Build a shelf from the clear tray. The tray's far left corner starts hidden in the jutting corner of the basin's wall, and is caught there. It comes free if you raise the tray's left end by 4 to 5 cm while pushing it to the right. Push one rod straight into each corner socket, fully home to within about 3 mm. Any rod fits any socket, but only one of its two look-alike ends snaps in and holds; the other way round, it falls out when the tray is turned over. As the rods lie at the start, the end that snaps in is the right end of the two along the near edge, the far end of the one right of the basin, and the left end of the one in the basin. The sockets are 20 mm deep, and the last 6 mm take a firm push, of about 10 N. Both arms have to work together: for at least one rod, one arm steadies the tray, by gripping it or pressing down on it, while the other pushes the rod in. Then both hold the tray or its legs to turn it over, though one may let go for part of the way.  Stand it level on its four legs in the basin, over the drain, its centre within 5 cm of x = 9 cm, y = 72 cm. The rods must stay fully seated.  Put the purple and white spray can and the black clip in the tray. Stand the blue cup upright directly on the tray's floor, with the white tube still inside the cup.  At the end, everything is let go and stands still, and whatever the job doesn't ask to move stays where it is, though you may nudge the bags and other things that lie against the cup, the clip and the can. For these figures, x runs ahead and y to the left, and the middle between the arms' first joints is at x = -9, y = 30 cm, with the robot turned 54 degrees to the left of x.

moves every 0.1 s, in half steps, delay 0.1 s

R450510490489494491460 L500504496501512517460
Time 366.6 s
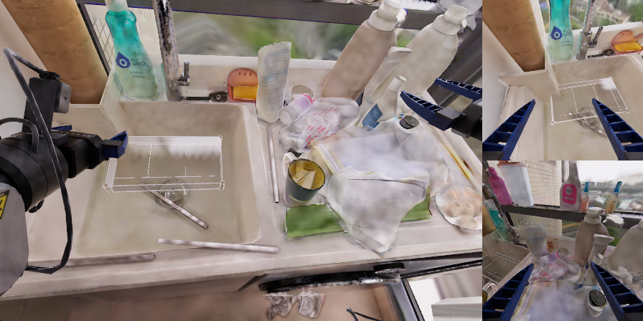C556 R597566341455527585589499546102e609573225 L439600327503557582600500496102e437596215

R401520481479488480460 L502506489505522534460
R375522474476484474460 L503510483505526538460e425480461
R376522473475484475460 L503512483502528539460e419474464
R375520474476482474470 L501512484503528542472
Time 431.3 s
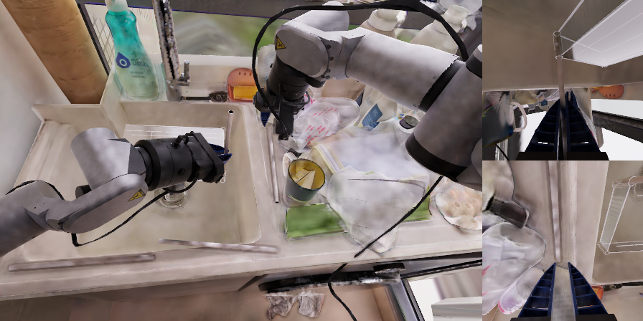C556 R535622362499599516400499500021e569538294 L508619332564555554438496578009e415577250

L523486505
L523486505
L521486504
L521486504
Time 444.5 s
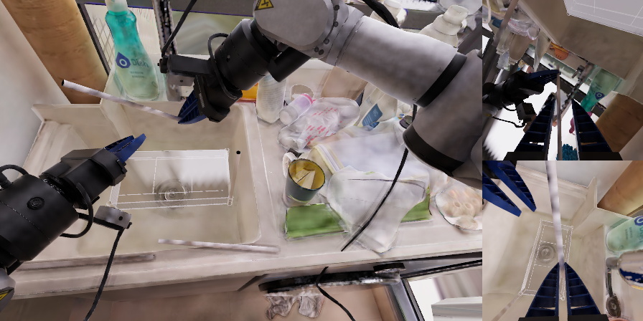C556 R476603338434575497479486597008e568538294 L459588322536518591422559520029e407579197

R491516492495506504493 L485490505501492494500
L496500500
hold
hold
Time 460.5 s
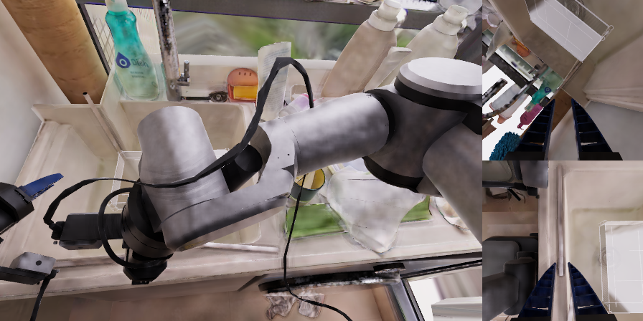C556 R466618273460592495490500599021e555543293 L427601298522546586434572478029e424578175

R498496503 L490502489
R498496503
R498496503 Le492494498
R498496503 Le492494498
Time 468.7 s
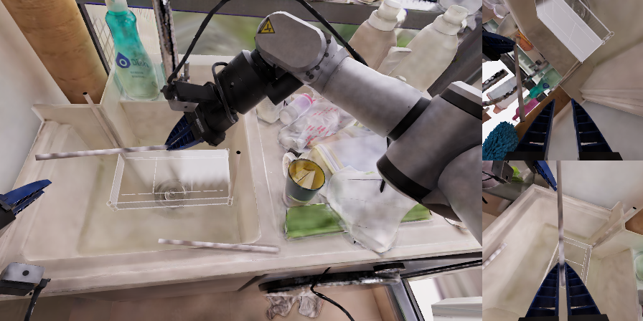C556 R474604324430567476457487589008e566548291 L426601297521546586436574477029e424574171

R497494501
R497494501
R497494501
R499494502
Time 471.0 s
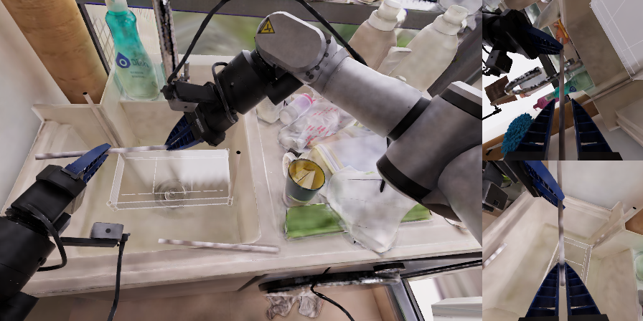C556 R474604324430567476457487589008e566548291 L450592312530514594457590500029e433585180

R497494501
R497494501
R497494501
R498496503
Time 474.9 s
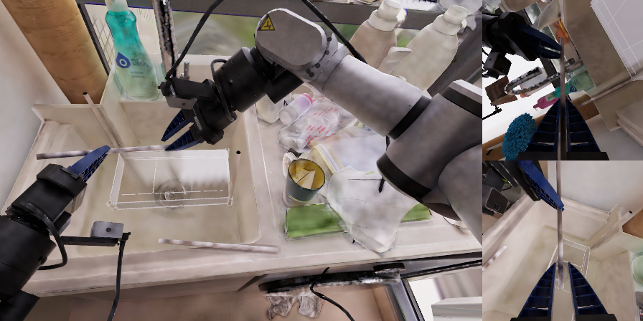C556 R473602323429566476457487590021e567548291 L450592312530514594457590501009e433585180

R508508502
R508508502
R537482513
R566454522
R548464520 L475502491493504519491
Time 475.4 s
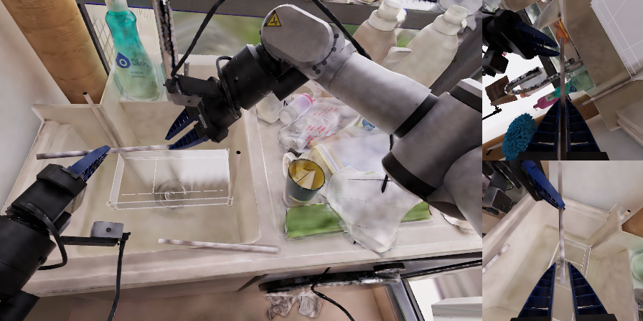C556 R479598325429566476458488590021e569546292 L450592312530514594457590501009e431584180

R516490508 L451504484486508538491e444478499
R504504498 L451510491485510547491e443486512
R504504500 L469520500483512551491
R504504500 L477518507483512551491
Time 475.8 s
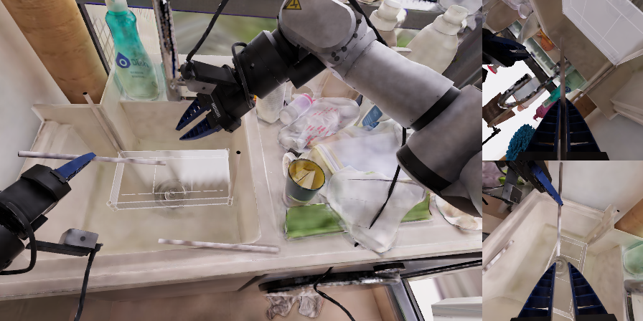C556 R481596326429566476458487590021e572544292 L442597310529535589431572494009e424583183

R504506500 L479516508483512551491
R504504500e503486502 L479518508484512549491
R504504500e505486503 L479516508484512549491
R507508504 L480518506481512550491
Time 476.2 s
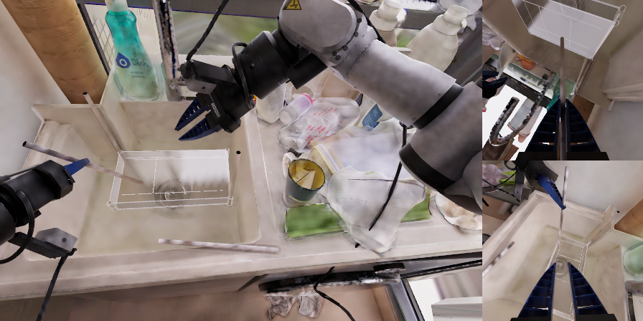C556 R481596326429566476458487590021e572543292 L436602310519557580409541492009e415583192

R503506502 L481516507484512549491e445486567
R503504502 L483522508484514549491e447480566
R503504499 L484530507481514550491
R503506499 L491516506489508529491
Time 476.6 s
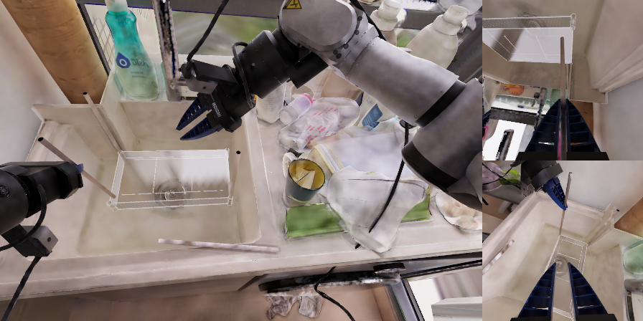C556 R481596326429566476458487590021e572543292 L431608311502571570400505498009e406581203

R503504499 L502500504499504506491e488492516
R502504501
R502504501
R503504499
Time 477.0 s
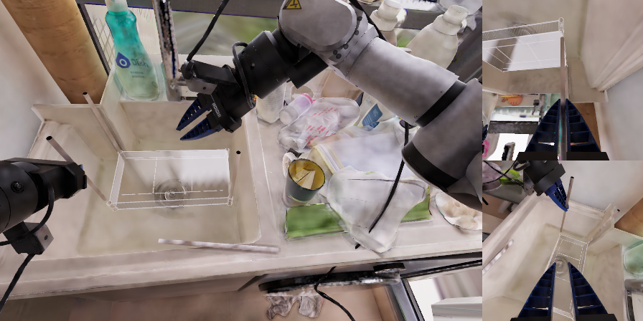C556 R481596326429566476458487590021e572543292 L432608312501572570400502499009e404580207

R501504498
R503504499
R502504501
R502504501
R502504501
R503504499
R503504499
R503504499
R502504501
R502504501
R503504499
R501504498
R503504499
R502504501
R502504501
R503504499
R503504499
R503504499
R502504501
R502504501
R517480480499514483500 L500504500
R531456458495526466500 L500506500
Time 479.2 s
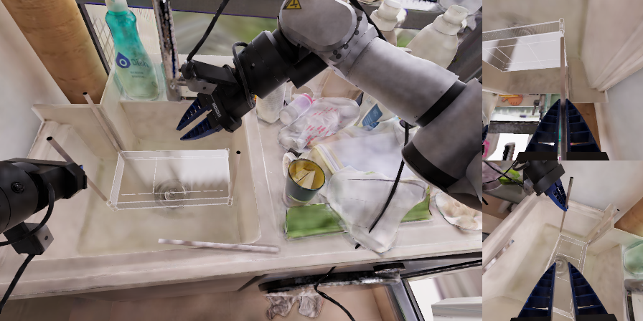C556 R482595325431570479463492593021e575539292 L432608312501572570400502500009e404579207

R540442447500526462500 L498508499
R544448447499528460500 L498508499e487488502
R567472445503526462500 L500510500e485486502
R586496445503526464500 L497510501
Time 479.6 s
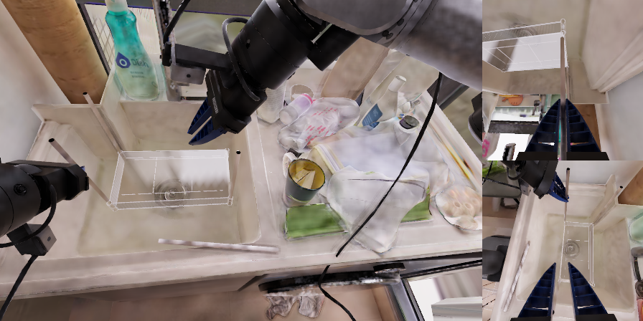C556 R492585314449586490484502599021e585525291 L432610312501572570400502499009e403578206

R601512443502526466500 L498508499
R600516444504526467500 L498508499
R600522444504526467500 L498508499
R598524440503524469500 L498510499e492492502
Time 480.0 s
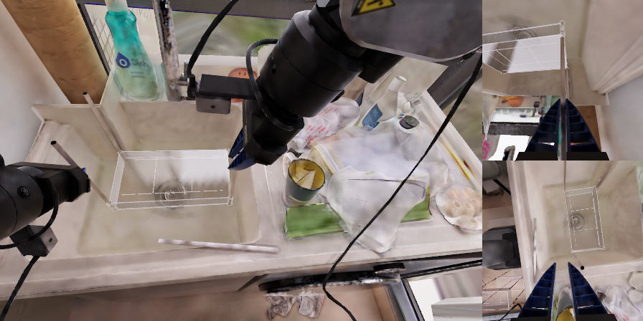C556 R509587304468595499503503600021e593517287 L432611311501572570400502500009e402578206

R574550440502512478500 L498510499e489490503
R551574440502500485500 L498510499
R538592432497494489500 L498508499
R528596432497490493500 L497508501
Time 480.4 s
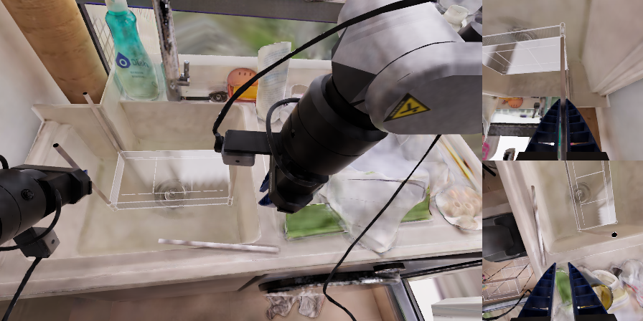C556 R523598292482598503511499599021e597517284 L432613311501572570400502500009e401577206

R522598429497490493500e500544504 L497506501
R524598428497490493500e495550504
R515560453498492496500
R507520476
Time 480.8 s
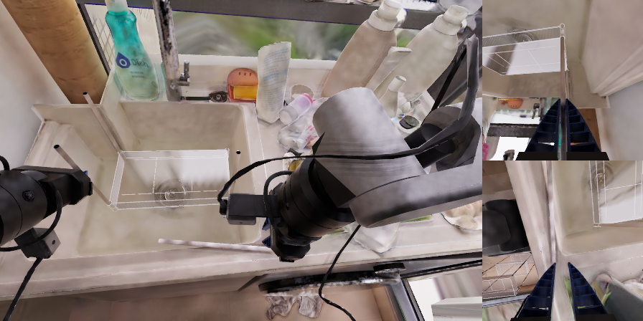C556 R527618279486599501504499600021e597525284 L432613311501572570400502499009e401577205

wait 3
L500502500
L501502503
L502504501
L501504503
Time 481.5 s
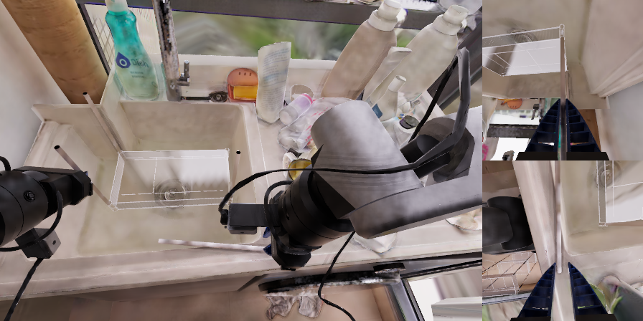C556 R527618279486599501504499600021e597527284 L432614311501572569400502499009e402577205

L501504503
L500504500
L500506500
L500508500
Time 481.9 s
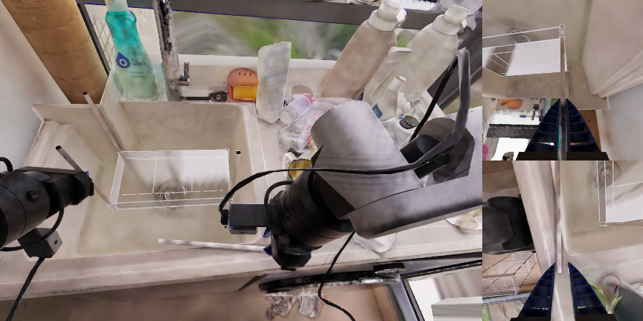C556 R527618279486599501504499600021e598527284 L432615312501572570400502499009e402577205

L501508498
L501508498
L500506500
hold
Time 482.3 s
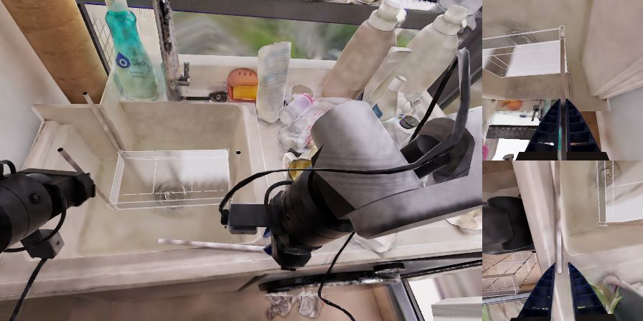C556 R527618279486599501504499600021e598527284 L432616312501572570400502499009e402578205

hold
hold
L501506498
L499510497
L499514494497498501491
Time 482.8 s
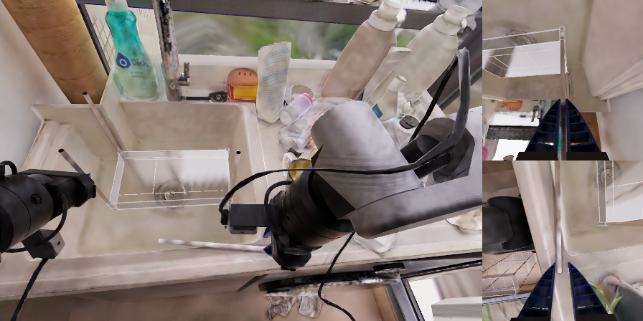C556 R527618279486599501504499600021e598527284 L432617312501572570400502499009e403578204

L499516494
L498518492496498500491
L497520489494500499491
L497522489494500499491
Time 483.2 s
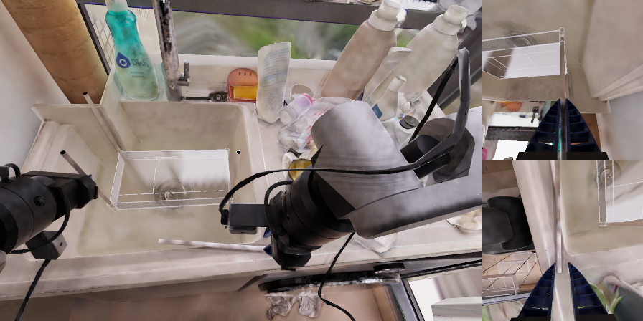C556 R527618279486599501504499600021e598527284 L432618312501572570400502499009e403578204

L496524488493498500491
L497522489494498501491
L498524487493498500491
L498526485491498499491
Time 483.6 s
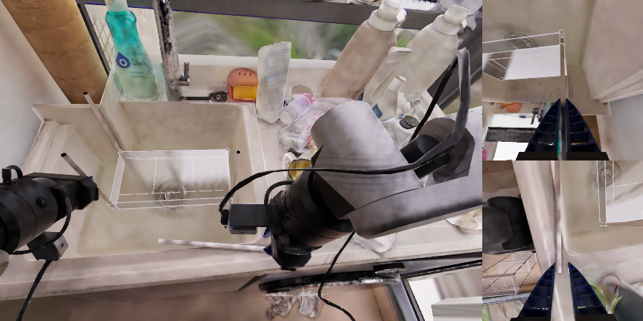C556 R527618279486599501504499600021e598527284 L432619311500572569400502499009e404579204

L496530483491498499491
L500500500500500500491
hold
hold
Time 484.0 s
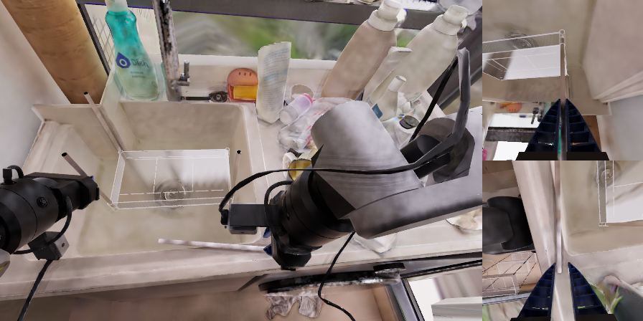C556 R527618279486599501504499600021e598527284 L432619311501572570400502499009e404579204

hold
R498506499
R499510497
R499514494
R499510494
R499510494
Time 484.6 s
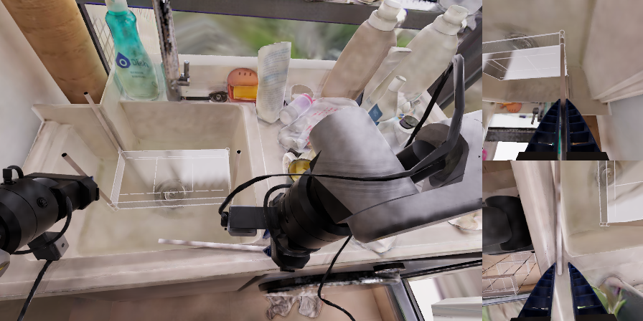C556 R528620278486599501504499600021e597528284 L432619311501572569400502499009e404579204

R498512496
R497514493
R498510496
R499510497
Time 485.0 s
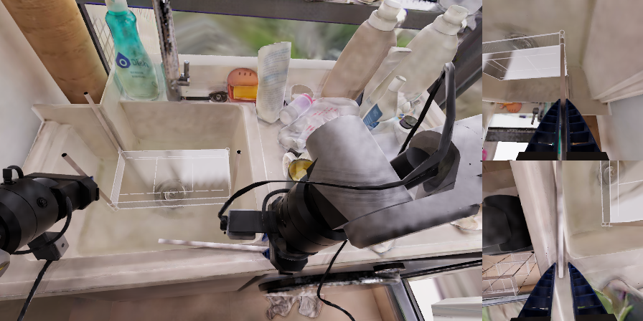C556 R527622278486599501504499600021e597530284 L432619311501572569400502499009e404579204

R498512499e495498504
R498514499e493500503
R499508502
R498508499
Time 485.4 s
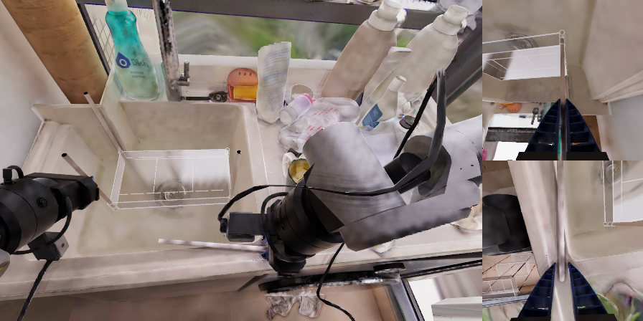C556 R527624278486599501504499600021e596530285 L432619311501572569400502499009e404579204

R498512499
R498516499
R499512494
R500500500
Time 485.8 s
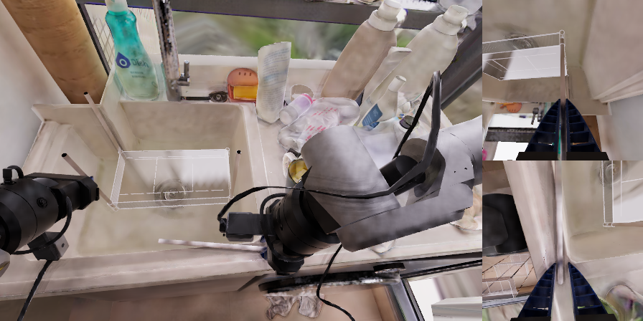C556 R527625278486599502504499600021e596531285 L432619311501572569400502499009e404579204

R500500500
hold
hold
hold
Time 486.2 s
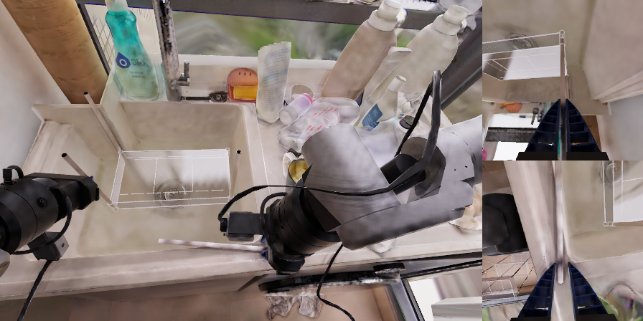C556 R528625278486599501504499600021e596530285 L432619311501572569400502499009e404579204

R500498500502500501479
R500498500502500501479
R500500500500500500492
R500502500500500500493
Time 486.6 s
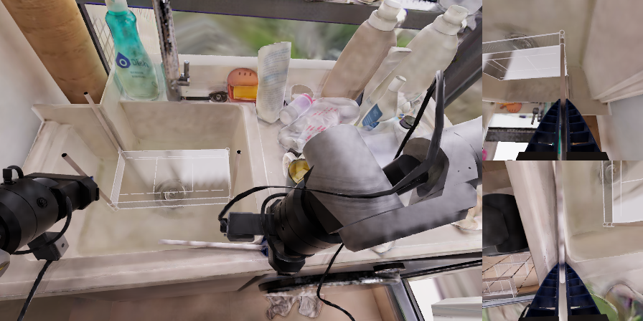C556 R527625278486599502504499600008e597529285 L432619311501572569400502499009e404579204

R500502500500500500493
R500500500500500500493
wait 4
R496454507500498500493 L500502500500500500522
R493408512500496500493 L500502500500500500522
R475392541506486501493 L500500500500500500516
R466398554504478500493
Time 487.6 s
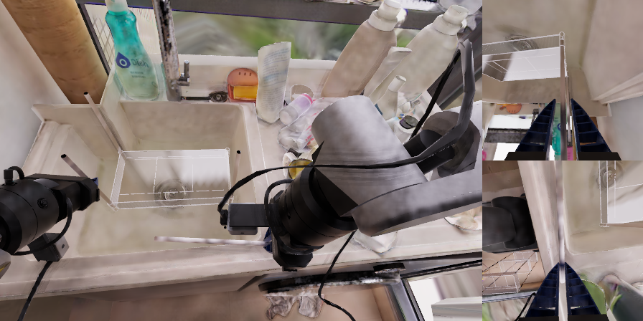C556 R527614279486599499500501600008e596523285 L432620311500573569400502499028e404579204

R462402566505478503493 L501496503
R458404568505478503493 L501496503
R449420574501482514493 L501496503
R437434583497486528493 L501496503
